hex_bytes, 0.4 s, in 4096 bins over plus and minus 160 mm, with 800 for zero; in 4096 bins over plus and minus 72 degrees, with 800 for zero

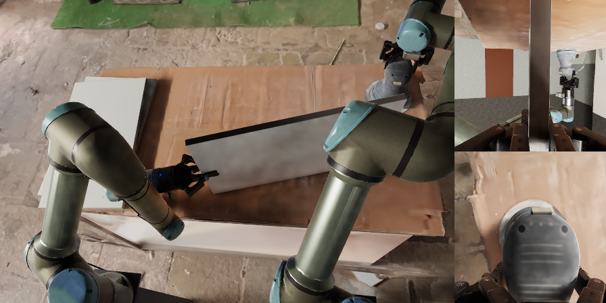R 421 942 746, 0 100 0, -95 0 30, 79. L -191 899 405, 99 0 15, -15 0 99, 20. Camera 1073, -14 88 45, 99 16 0

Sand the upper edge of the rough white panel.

84B7EC5FD7F2827818000800800800800800800FFF
